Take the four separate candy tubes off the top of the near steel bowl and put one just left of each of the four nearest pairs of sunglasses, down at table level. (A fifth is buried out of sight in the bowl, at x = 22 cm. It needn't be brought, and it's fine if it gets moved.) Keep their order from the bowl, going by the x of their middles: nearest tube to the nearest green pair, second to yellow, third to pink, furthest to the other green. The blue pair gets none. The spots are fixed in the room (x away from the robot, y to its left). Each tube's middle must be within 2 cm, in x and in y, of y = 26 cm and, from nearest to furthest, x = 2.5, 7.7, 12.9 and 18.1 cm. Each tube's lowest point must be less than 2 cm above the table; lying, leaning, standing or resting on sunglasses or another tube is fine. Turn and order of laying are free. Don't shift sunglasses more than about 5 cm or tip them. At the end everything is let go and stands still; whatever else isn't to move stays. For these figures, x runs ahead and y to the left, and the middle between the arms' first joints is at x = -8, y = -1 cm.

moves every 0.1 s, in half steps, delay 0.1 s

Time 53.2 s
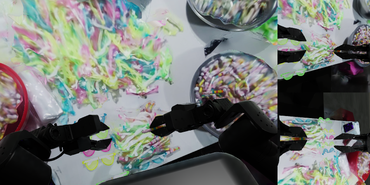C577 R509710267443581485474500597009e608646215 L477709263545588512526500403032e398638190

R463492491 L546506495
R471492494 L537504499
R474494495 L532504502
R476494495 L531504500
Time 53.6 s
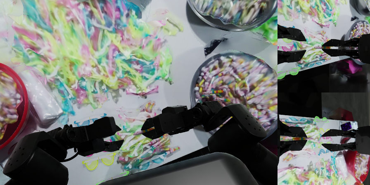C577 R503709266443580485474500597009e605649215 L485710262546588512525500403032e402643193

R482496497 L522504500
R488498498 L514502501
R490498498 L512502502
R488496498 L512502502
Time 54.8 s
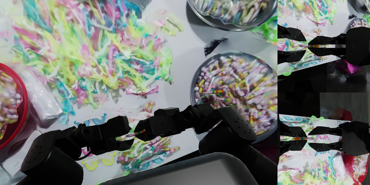C577 R499709265442580485474500597009e601651216 L492711263546588512525500403032e406647196

R498496502
hold
L500500498500500500476
L501500496500500500476
L501500496500500500482
L500500498500500500495
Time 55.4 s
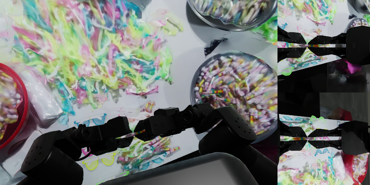C577 R499709264442580485474500597009e601651216 L492711263546588512525500403009e406647196

hold
hold
R500500500502500502520
R502500500502500502520
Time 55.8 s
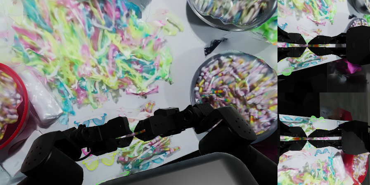C577 R498709265442580485474499597012e602650216 L492711263546588512525500403009e406646196

R520500504500500500516 L485500495
R537500507500500498506 L471500492
R555498513 L451500490
R565498513 L442500485
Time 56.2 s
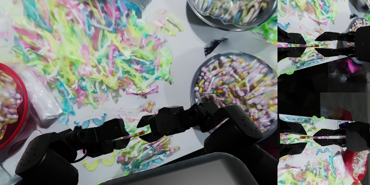C577 R504708266442580485474499597027e605648215 L487711260546588511525499403009e402643192

R571500514500496500500 L435504479
R573502512 L436506475
R577504513500496498500 L436508471
R575506511500494498500 L439508470
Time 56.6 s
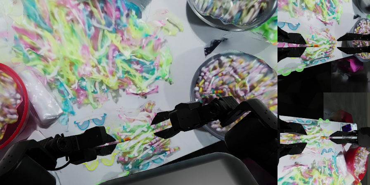C577 R517707269441579483471499596027e614642214 L475712255546588512525500403009e395633185

R575506511500494498500 L440512464499500504500
R575506511498494498500 L440512462
R576506509498494498500 L441514460
R575504511500494498500 L438518461
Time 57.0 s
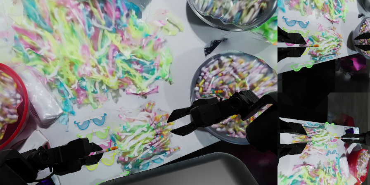C577 R530707271442579480467499594027e621636214 L463714247545588511525500403009e388620180

R575504511500494498500 L438522463
R575504511500494498500 L439522466499500504500
R575506511500494498500 L437526469
R576504509500494498500 L439528470
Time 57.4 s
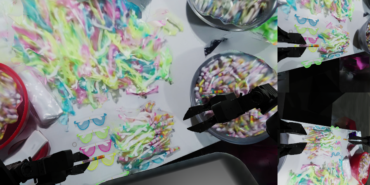C577 R544707273444580478462499592027e626630215 L452718240545589511525500403009e382607182

R576504509500494498500 L436532475
R573504510500494498500 L437534477
R573504510498496500500 L438538482497498504500
R573502510498496500500 L438540482
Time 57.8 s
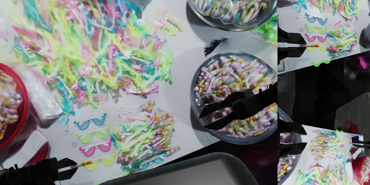C577 R558707275445580475458499591027e629626216 L440725236543589511525500403009e381602183

R575506513500496498500 L445542487
R573506514500494498500 L448546486
R571508514 L461544492
R562508516500498500500 L472536497
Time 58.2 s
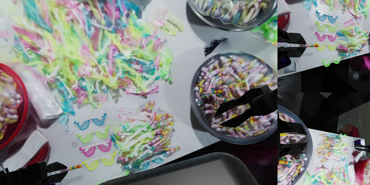C577 R572708277446580473454500589027e631623219 L430734233543590510525499403009e383607180

R544508513 L484524501
R537506511 L489518502
R531506508 L495514503
R529506508 L497512504
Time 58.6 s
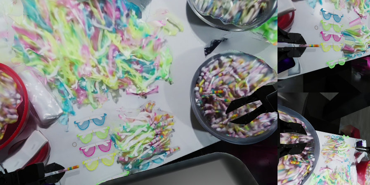C577 R579710279446580473454500589027e632622222 L428738232543590510525499403009e385612178

R523504507 L497510504
R516502503 L498508502
R512502502 L500506502
R514502503 L500506502
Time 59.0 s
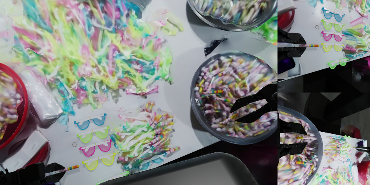C577 R583710280446580473454500589027e632622223 L428739232543590510525499403009e386614177

R516504503 L501506504
R516504503 L500508502
R514502503 L500506502
R507500504 L500504502
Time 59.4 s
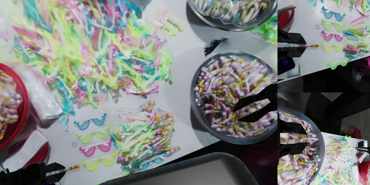C577 R585711280446580473454500589027e632622224 L428741232543590510525499403010e387616177

hold
hold
hold
hold
hold
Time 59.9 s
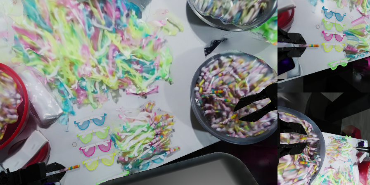C577 R586711281446580473454499589027e632622225 L428741232543590511525499403010e387616177

hold
hold
R500512498500498500500 L500498500500500500520
R500520498 L500498500500500500520
R500520502500496500500 L500498500500500500516
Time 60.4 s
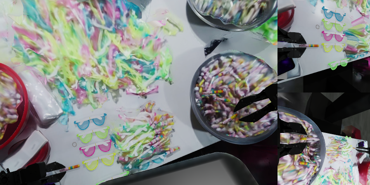C577 R586713280447580472453500588027e632623226 L428741232543590511525499403023e387616177

R497516504 L500500500500500500506
R500514502
R500514502
R500516502
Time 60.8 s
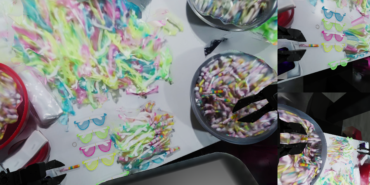C577 R586716280447580471452500588027e631625227 L428741232543590510525499403028e387616177

R498516502
R498510500502500500480
R498504500502500500480
R498504500500500500484
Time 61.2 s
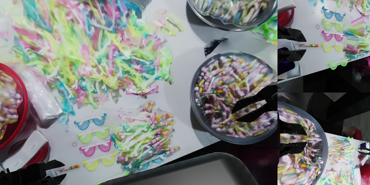C577 R586717281447580472452498587012e630626228 L428741232543590510525499403028e387616177

R500504498498500500495
hold
hold
hold
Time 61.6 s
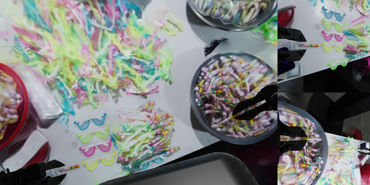C577 R586718281447580471452499588009e630625228 L428741232543590510525499403028e386614177

hold
R498480498 L502480500
R496460497 L504462503
R478446498 L517450509
R462446499 L530448512
R442462493502502500500 L544452517
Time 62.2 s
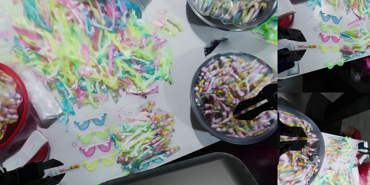C577 R583711280447580471452500588009e632623225 L429734234542590511526499403028e383609179

R434478491502504500500 L547458519
R427490486502506502500 L553462523
R427494490502506502500 L554464525
R425498487500506502500 L556466527503502496500
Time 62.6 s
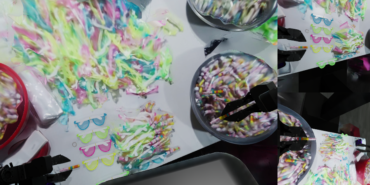C577 R569708278446580474456500590009e631623219 L439725238542590510525499403028e382605182

R425498487502506502500 L557468530
R425496489502506502500 L555472531
R425496489502506502500 L559470534
R422496491502506502500 L559472532
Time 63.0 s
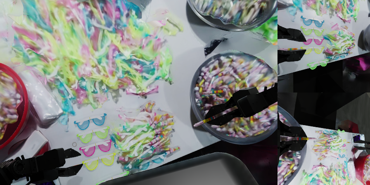C577 R555709275445580477461500592009e629626216 L450720244543590511525499403028e384611180

R423494489500506502500 L559474530501500496500
R423494489502506502500 L561478530
R422494491502506502500 L559480530
R423496489500506502500 L563480531
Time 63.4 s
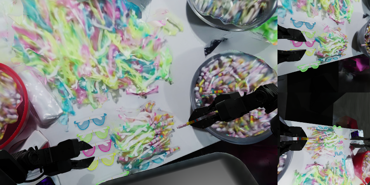C577 R541709273444580480466500594009e625631215 L461716250544589511525499403028e389622180

R422494491502506502500 L561480530
R423494489502506502500 L564482529503500496500
R423494489502506502500 L564486529
R423494489501506504500 L564488525
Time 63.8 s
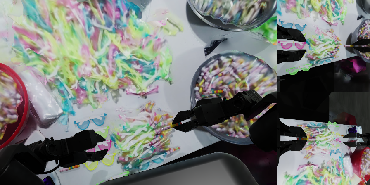C577 R528710271444581483471500596009e619637214 L472713256544589512526500403028e396634184

R423492487 L564488525
R425494487500502502500 L563490523
R433492489 L558494517
R449492490 L543496510
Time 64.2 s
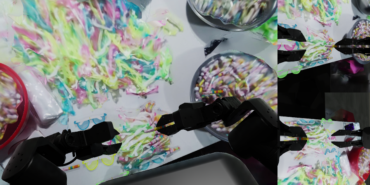C577 R514710268443580484474500597009e612643215 L484711260545589512526500403028e402642190

R461494492 L531498506
R466494495 L527500507
R469494494 L526500505
R473494495 L520500504
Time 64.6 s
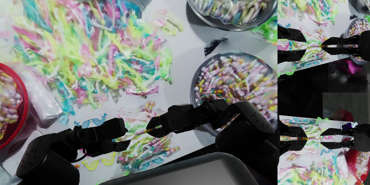C577 R508709267442580484474500596009e608646216 L490711262545588512525500403028e406646194

R482496497 L512500500
R484496499 L512500500
R486496499 L514502501
R484496497 L516502503
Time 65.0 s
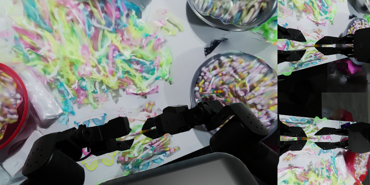C577 R504709266442580484474500596009e606648216 L492711263545588512525500403028e408648196

R484498497 L514502503
R484498497 L512500500
R490498498 L508500500
hold
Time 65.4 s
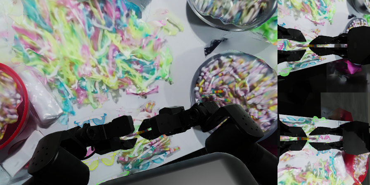C577 R502709265442580484474500596009e604649216 L494711263545588512525500403028e409649197

hold
hold
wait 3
L500500498500500498479
L501502496500500498479
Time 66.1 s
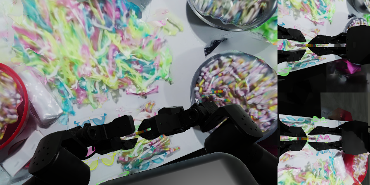C577 R502709265442580484473500596009e604649216 L495711263546588512525500403023e409649197

L498502498500500500484
hold
hold
hold
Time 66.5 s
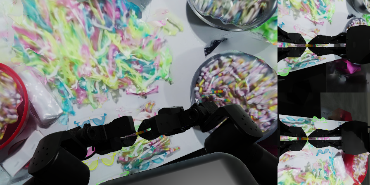C577 R502709265442580484473500596009e604649216 L495711263546588512525500403009e409649197

hold
R502500502502502500520
R502500502502502500520
R517498505500500500516 L483500493
R533498507500500500506 L467500490
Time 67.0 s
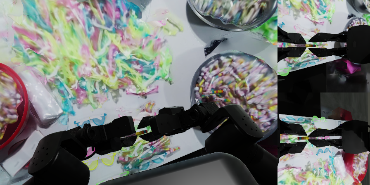C577 R502709266441580485474499597027e606648216 L494711262546588511525499403009e408648195

R552498514 L450500486
R560498514 L443500481
R566498519500506498500 L439502470
R566500519500510498500 L440504464
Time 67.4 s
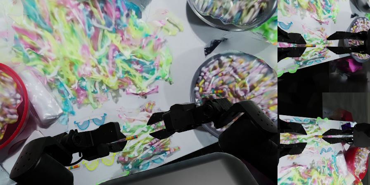C577 R513708269441580486475499597028e611644214 L483712257546588511525500403009e401640188

R566500519500512500500 L446506455
R565502521500514500500 L448508451
R567504521498516498500 L454508446500500502500
R568504519498516498500 L454508444
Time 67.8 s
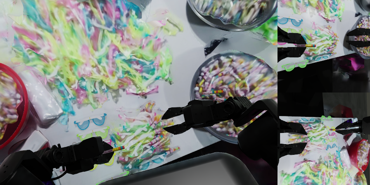C577 R525707273440580491484499599028e616638209 L473714247545588511525500403009e393628180

R567504521500516500500 L458510443
R567504521500516500500 L456512443
R567504521498518498500 L454516446499500504500
R565504521498518498500 L449520447
